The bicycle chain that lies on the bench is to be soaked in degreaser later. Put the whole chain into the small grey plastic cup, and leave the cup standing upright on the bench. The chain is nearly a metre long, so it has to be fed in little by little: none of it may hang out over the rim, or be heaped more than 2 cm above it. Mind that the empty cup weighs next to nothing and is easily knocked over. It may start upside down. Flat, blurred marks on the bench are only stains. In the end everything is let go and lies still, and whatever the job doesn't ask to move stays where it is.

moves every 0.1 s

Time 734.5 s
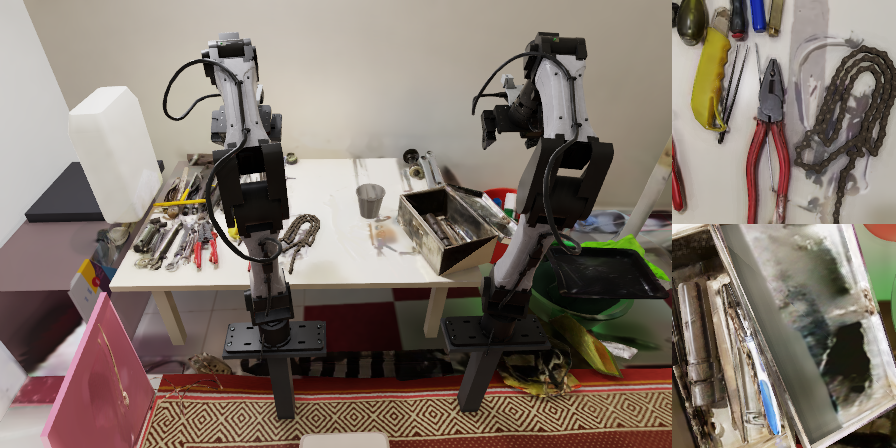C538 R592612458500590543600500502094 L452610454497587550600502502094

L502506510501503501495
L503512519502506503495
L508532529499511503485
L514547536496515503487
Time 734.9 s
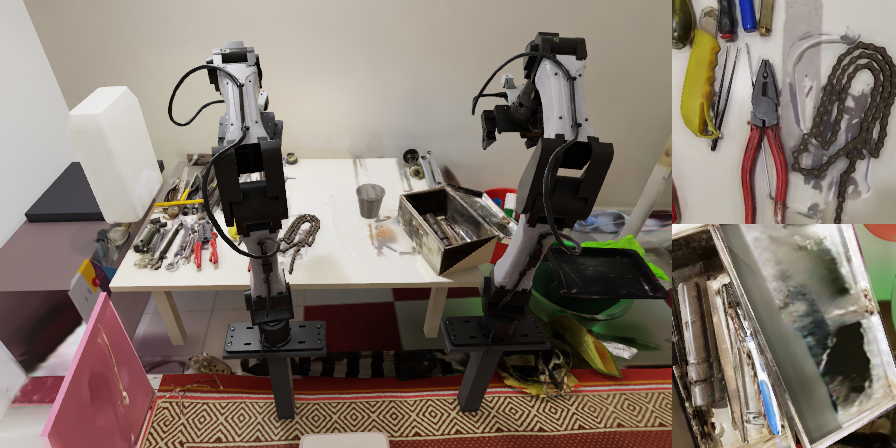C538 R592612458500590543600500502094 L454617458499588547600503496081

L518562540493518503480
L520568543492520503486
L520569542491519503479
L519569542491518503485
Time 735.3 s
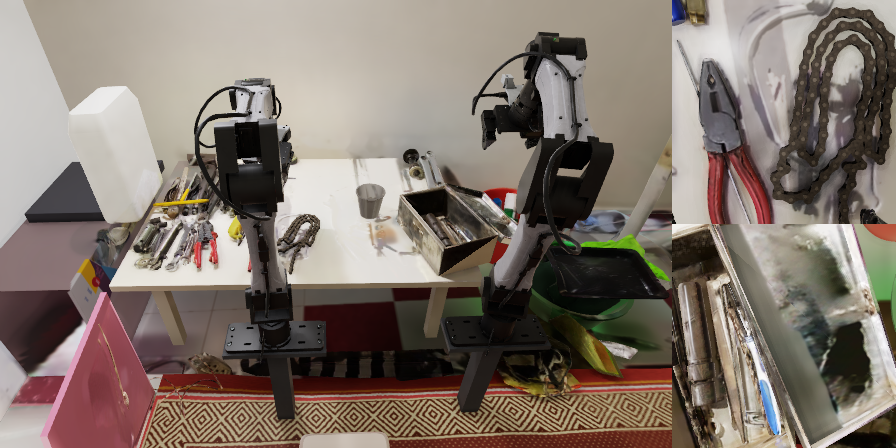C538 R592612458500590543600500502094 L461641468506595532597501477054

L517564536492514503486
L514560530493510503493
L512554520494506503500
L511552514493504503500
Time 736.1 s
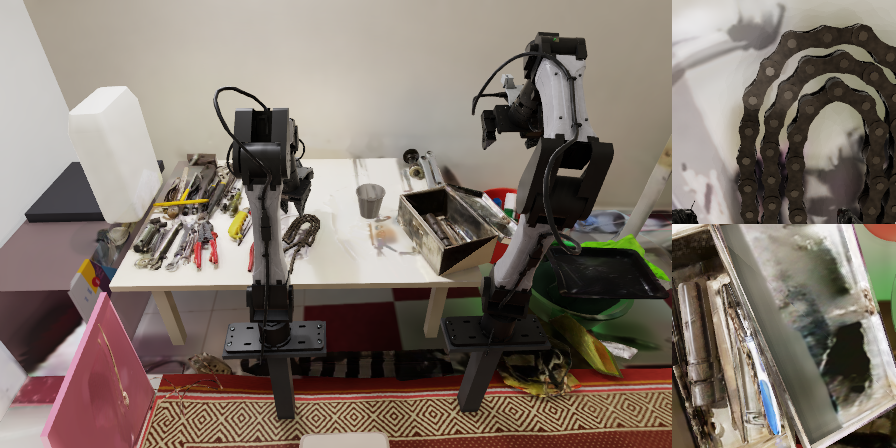C538 R592612458500590543600500502094 L469672476508599514593498464044

L499505500
L499504499
L499504497
L499505497497499502500
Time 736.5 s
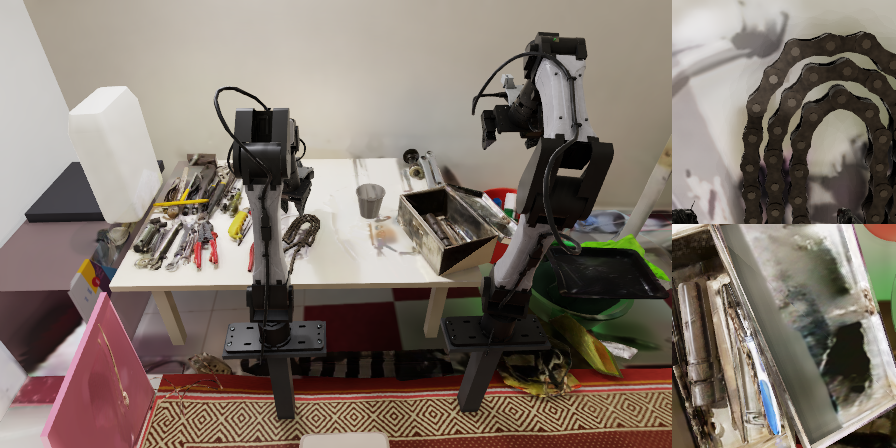C538 R592612458500590543600500502094 L469672477507599515593499464044

L499505497
L499504497
L499502498
hold
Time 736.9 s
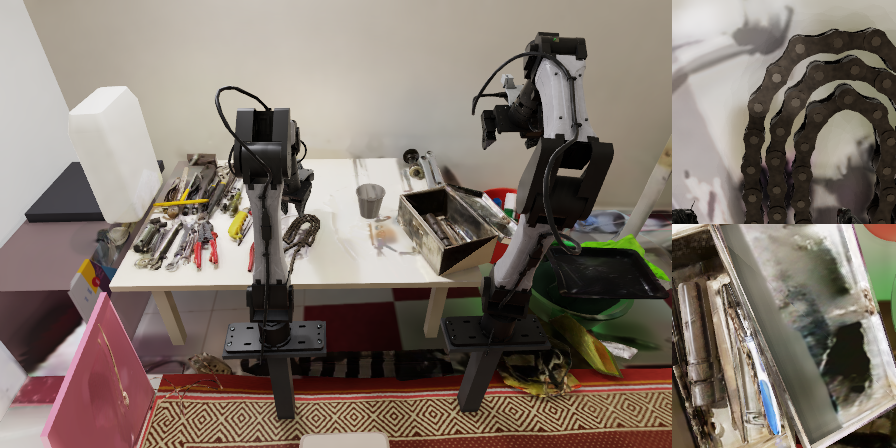C538 R592612458500590543600500502094 L469673477506599514594500465044

hold
hold
L500505498496500501500
L500511496493499502500
L500515499492499503500
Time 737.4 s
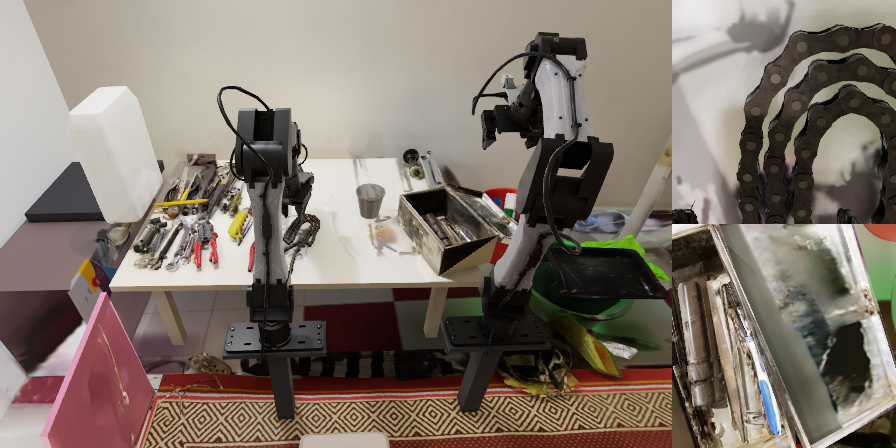C538 R592612458500590543600500502094 L469676476504599510594499465044

L501514502494499502500
L500511503497500502500
L500509502
L499508501499500500500
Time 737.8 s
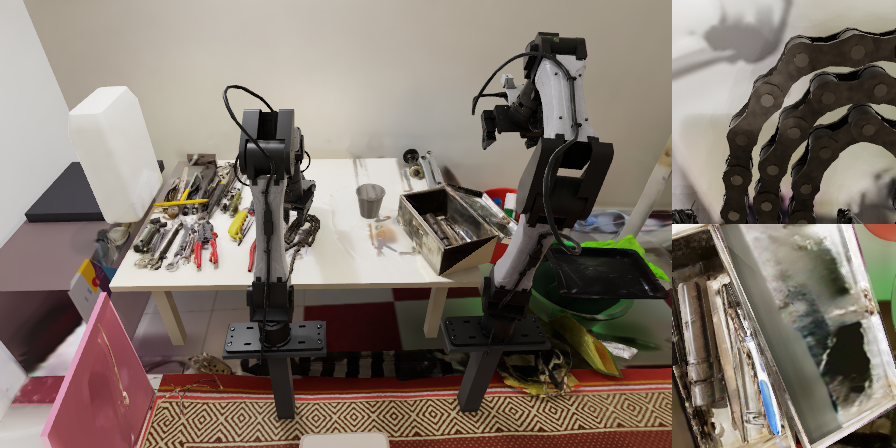C538 R592612458500590543600500502094 L469681476502600504594499465044

L500510499
L500509500
L500506500
L500504500
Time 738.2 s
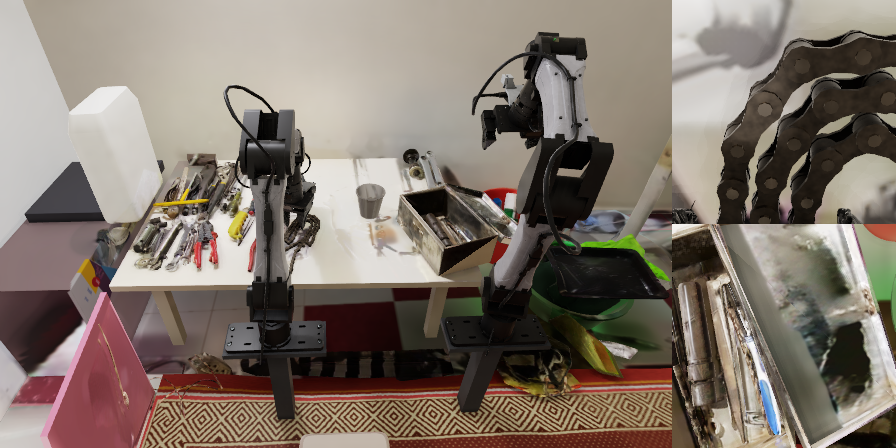C538 R592612458500590543600500502094 L469682476502600504594499465044

L500504500
L500504499
L499504499
L500503499
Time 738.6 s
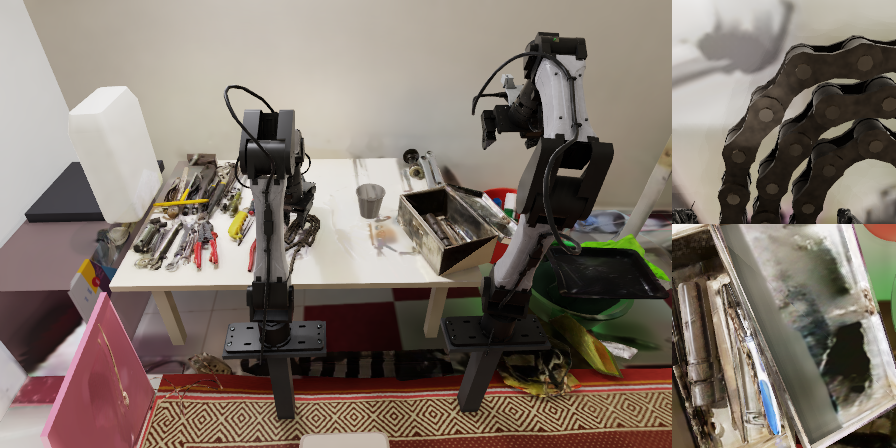C538 R592612458500590543600500502094 L469682476502600505594499465044

L500503498
L500503497
L500503497
L500503497
L500503497
L500503497
L501503497499500500460
L501503497499500500460
L501503497498500500478
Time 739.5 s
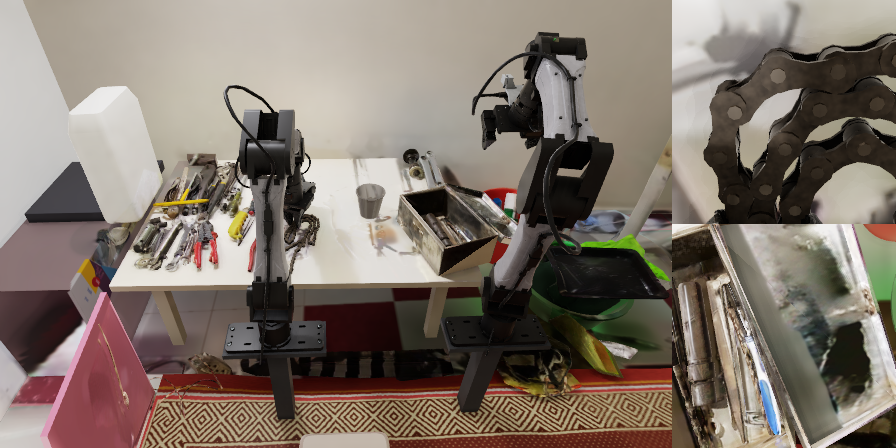C538 R592612458500590543600500502094 L469683476502600505594500465022

L500503497498500500478
L501503497498500499478
L501503498
L502499498500500499490
L502495499501501498490
L503485500504501497490
L504475501508501496490
L505460502513501493490
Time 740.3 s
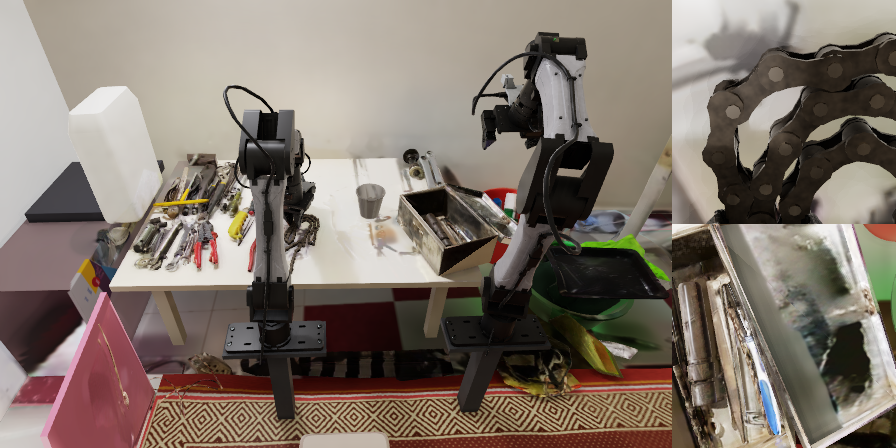C538 R592612458500590543600500502094 L469682476502600506594500465022

L506446504518501491490
L506427510525502489490
L505415516531502489490
L505407517535503488490
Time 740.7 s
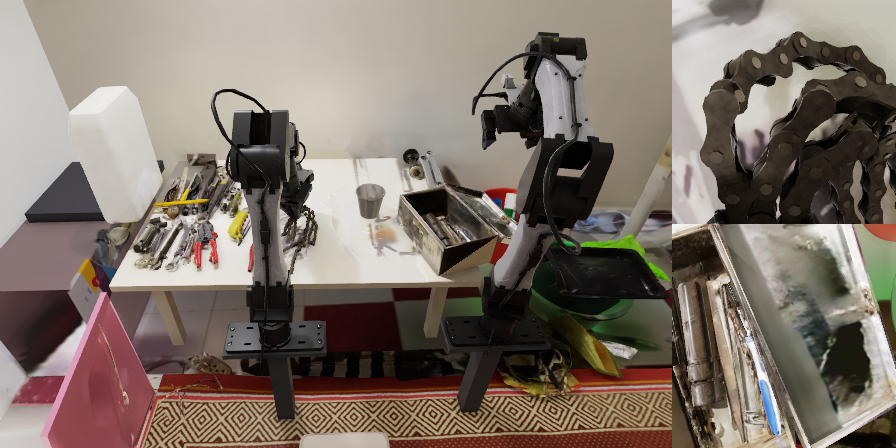C538 R592612458500590543600500502094 L470669473510598520594497466022

L505405518537504487490
L505401519540504487490
L505396520542504487490
L506391520544504487490
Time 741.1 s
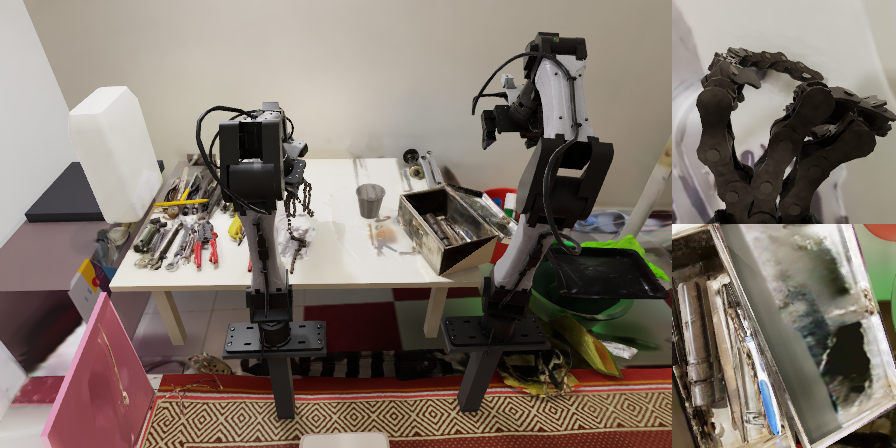C538 R592612458500590543600500502094 L470649475520587545594496466022

L507387520546504487490
L510385520547503488490
L513383521547502489490
L521383522547502489490
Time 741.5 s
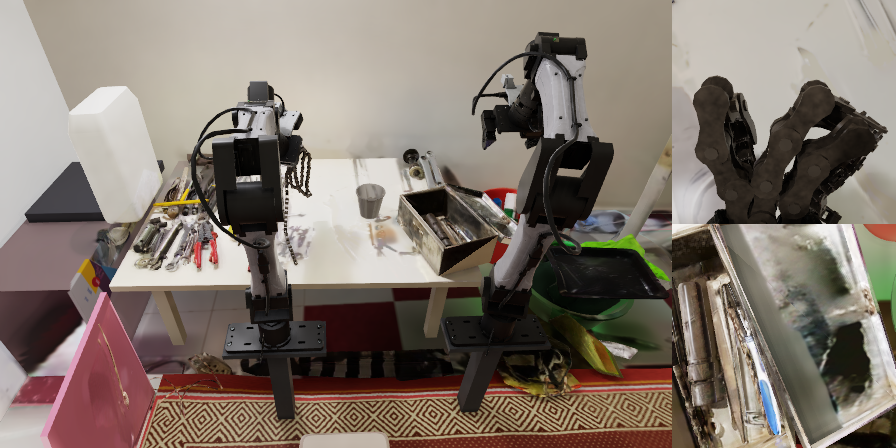C538 R592612458500590543600500502094 L471630478527569567594496466022

L527382522547502490490
L538386521545503491490
L547388519544504491490
L551395518540503492490
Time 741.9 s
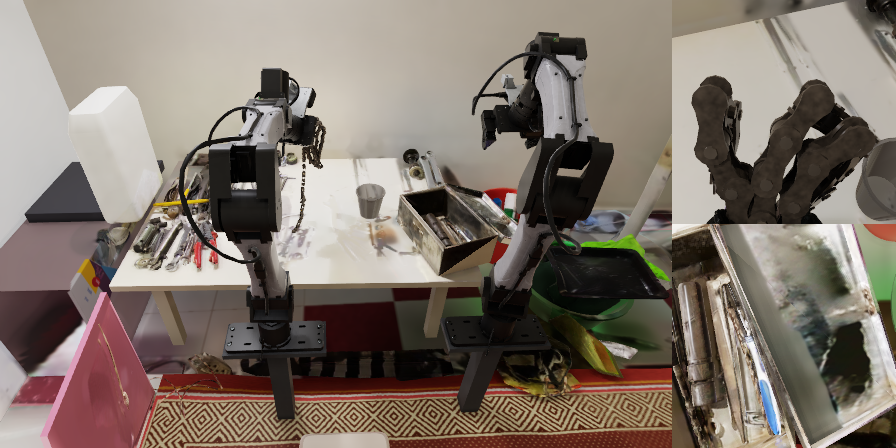C538 R592612458500590543600500502094 L484616483535551579592495462022

L549398517538501492490
L549406517534500493490
L548412520531500493490
L544417522528499493490
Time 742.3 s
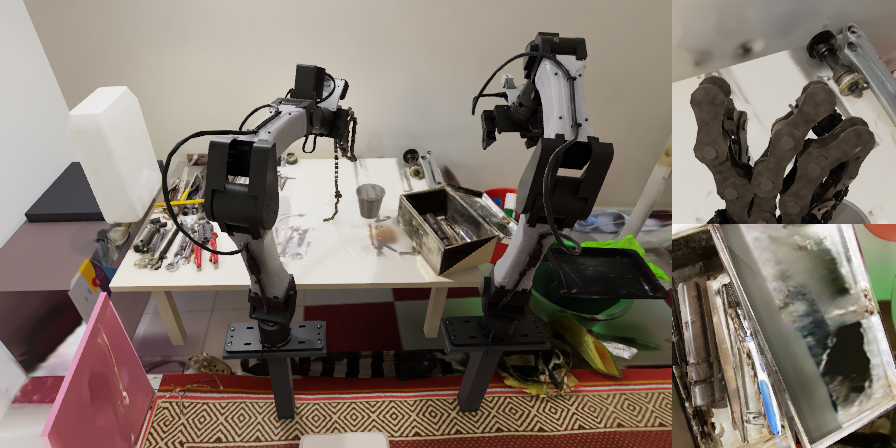C538 R592612458500590543600500502094 L503612486542544580589497455022

L541418521527499493490
L534417518527499492490
L530415516527499491490
L521415514526498490490
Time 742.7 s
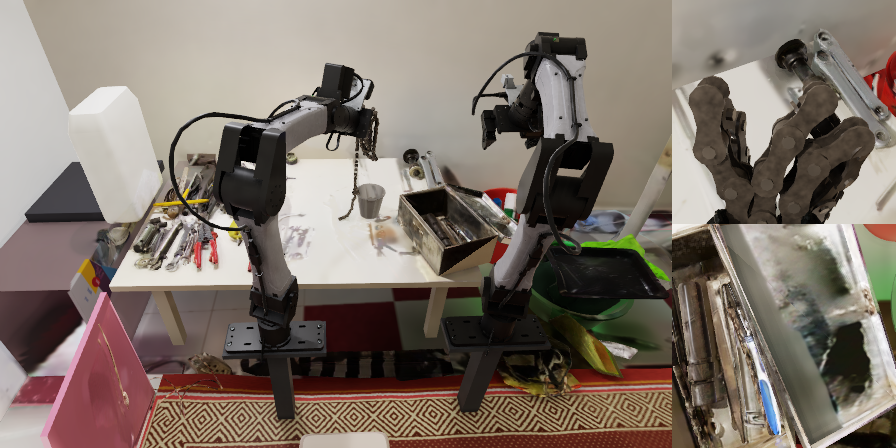C538 R592612458500590543600500502094 L516613489544544578587499452022

L517415512526498490490
L509415510525498489490
L505416508525498489490
L502416507525498489490
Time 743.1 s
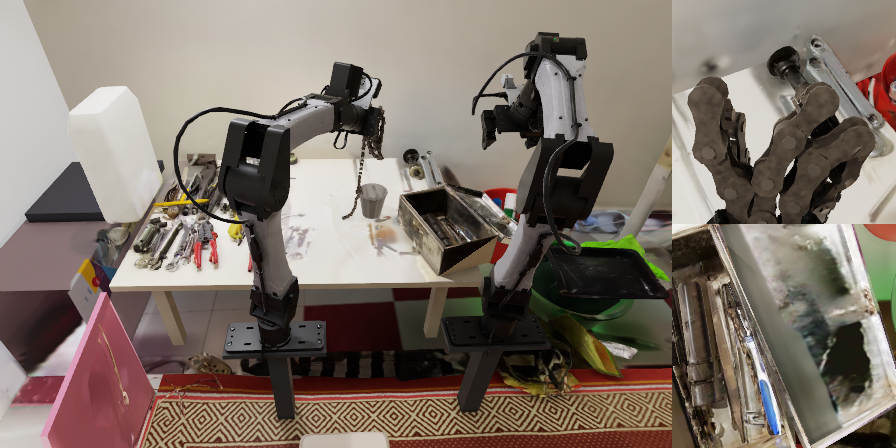C538 R592612458500590543600500502094 L519613491544544579587500451022

L501416506525498489490
L501416506525498489490
L502417506525498489490
L502417506525498489490
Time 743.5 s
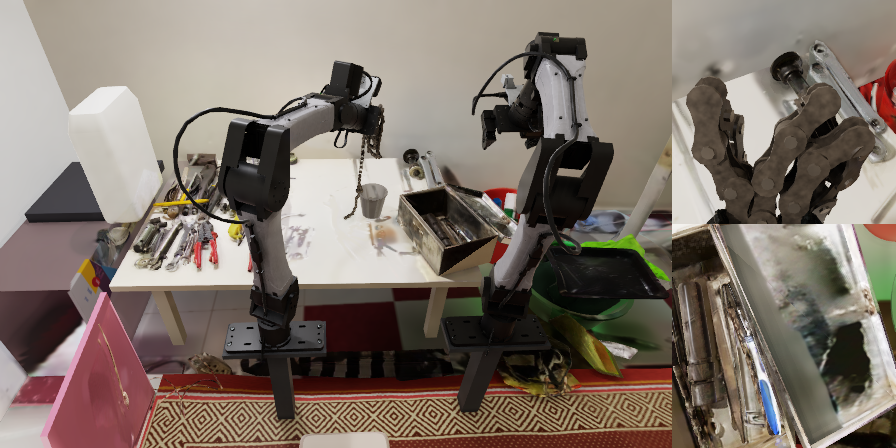C538 R592612458500590543600500502094 L519611491543542580588501452022

L502421505524499490490
L500432503520499491490
L499448501516499493490
L498463499512500495490
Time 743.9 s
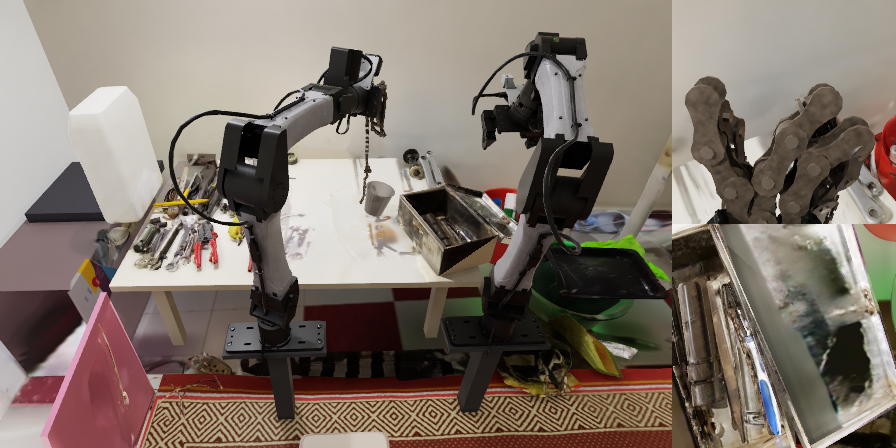C538 R592612458500590543600500502094 L520597493545528585588502453022

L499476499508500496490
L500487500505500498490
L500495500
hold
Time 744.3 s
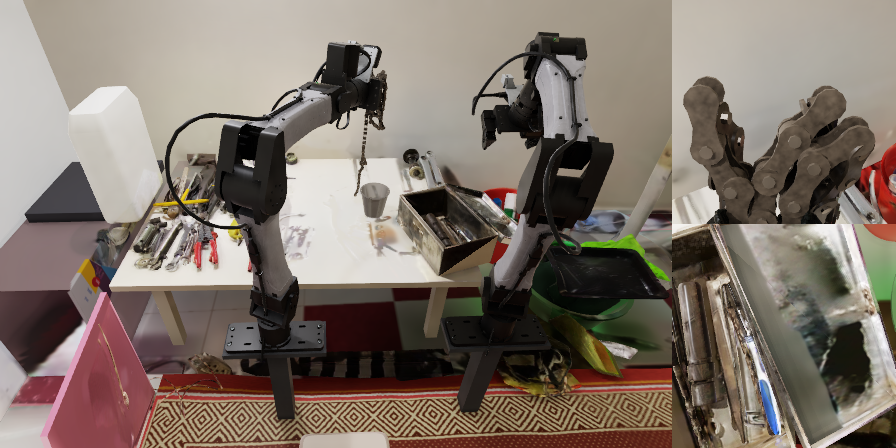C538 R592612458500590543600500502094 L520592493545521587588502453022

hold
L500502500
L500502500
L500502500
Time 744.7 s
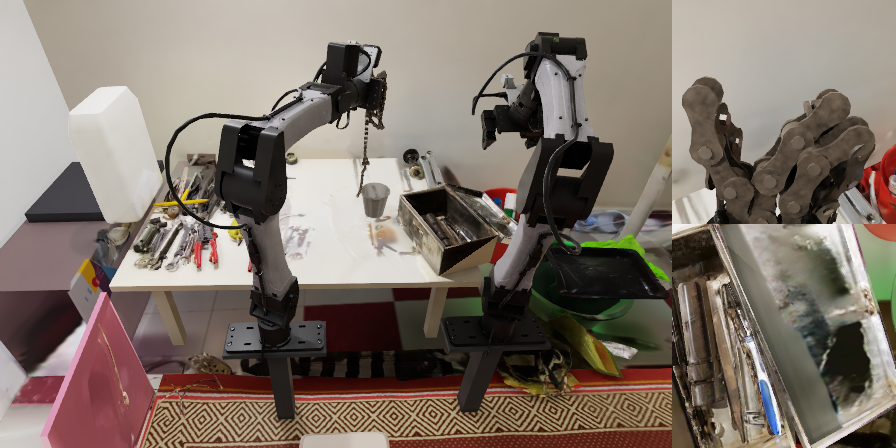C538 R592612458500590543600500502094 L520592493545521587588502453022

L500502500
L500502500
L500502500
L500502500
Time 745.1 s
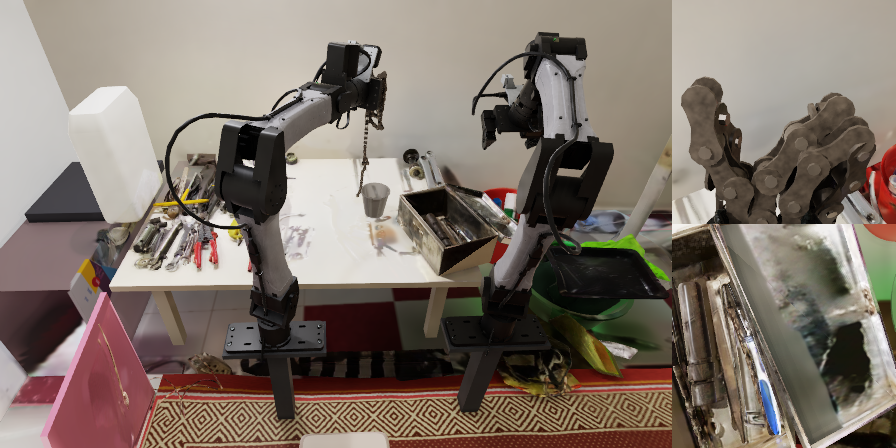C538 R592612458500590543600500502094 L520592493545521587588502453022

hold
L500502500
L500502500
hold
L500502500
hold
L500502499497500501490
L499502498494500502490
L499490498495500502490
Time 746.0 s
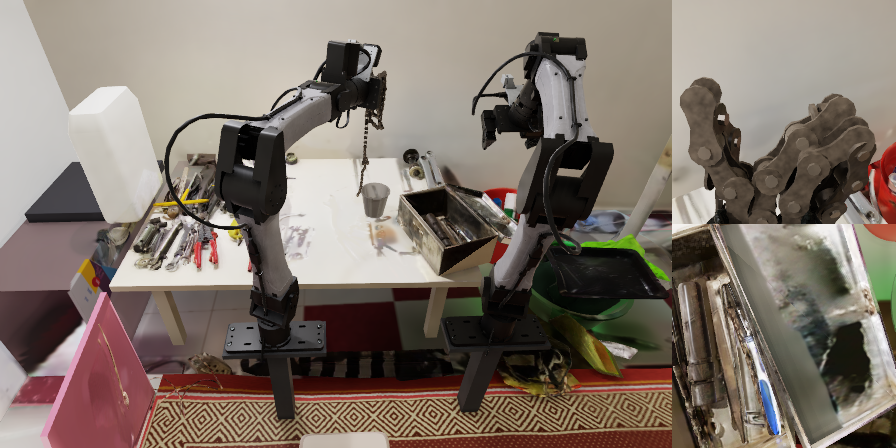C538 R592612458500590543600500502094 L520591492545522587588502453022

L499480499496499502490
L502474502498499501490
L506478505498499501490
L512498508495499502490
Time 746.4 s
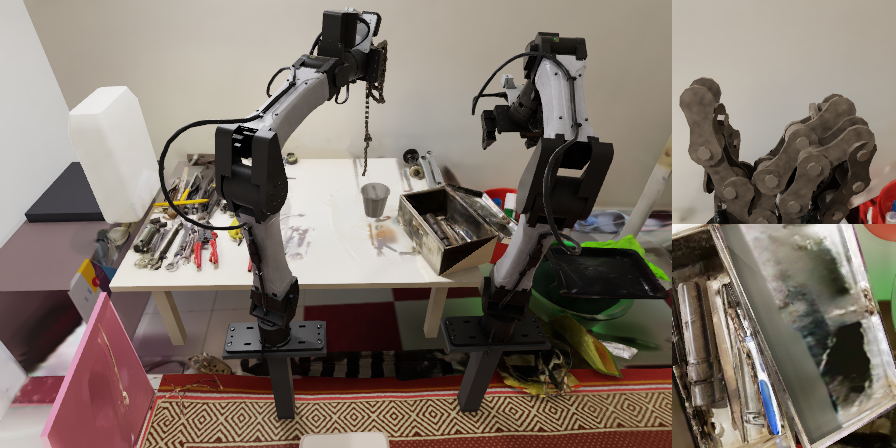C538 R592612458500590543600500502094 L519573491545513588589502454022

L515517511492499503490
L518530511490500504490
L518532511489500504490
L518527509491500503490
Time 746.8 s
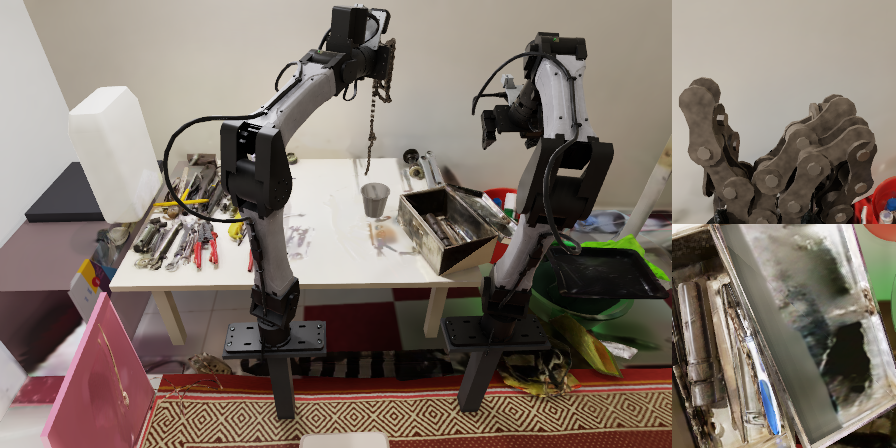C538 R592612458500590543600500502094 L524574491546516588588503453022

L517522508493500502490
L514519507494499502490
L512519509494499502490
L508519510494499502490
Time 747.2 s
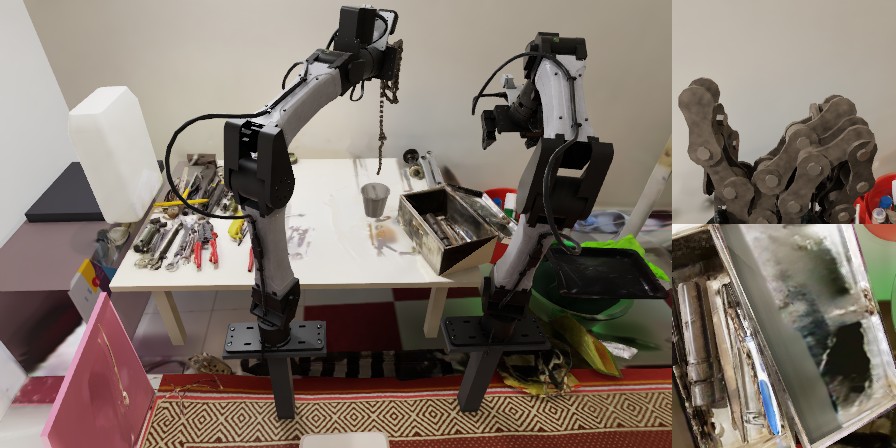C538 R592612458500590543600500502094 L527574490546516587588503453022

L506520510494499502490
L505521510494499502490
L505520509494499502490
L505521509493499502490
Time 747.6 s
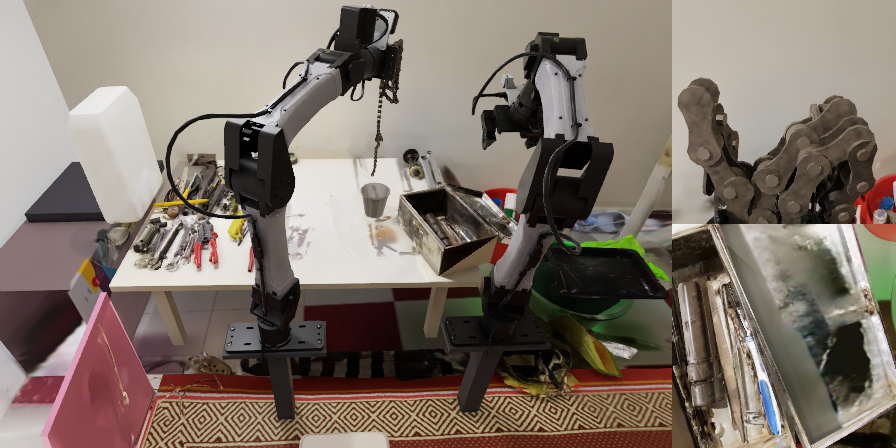C538 R592612458500590543600500502094 L527574490546516587588503453022

L505520509493500502490
L505519508494500502490
L503514504496500501490
L501506501
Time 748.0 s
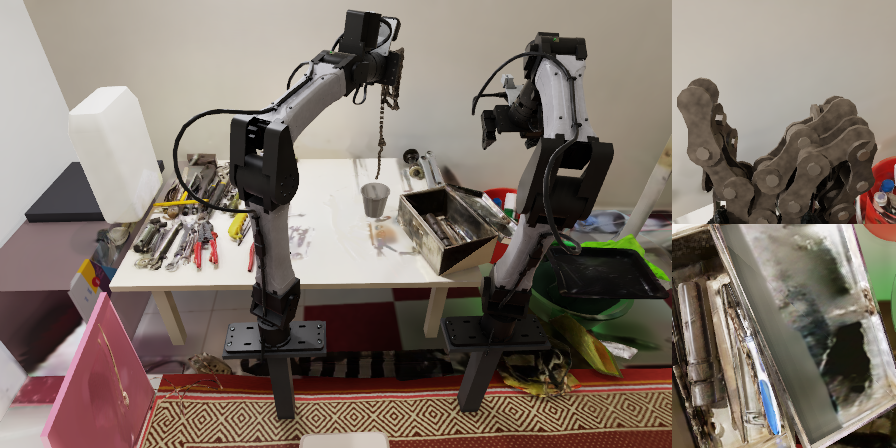C538 R592612458500590543600500502094 L529579493545522587588502453022

hold
hold
hold
hold
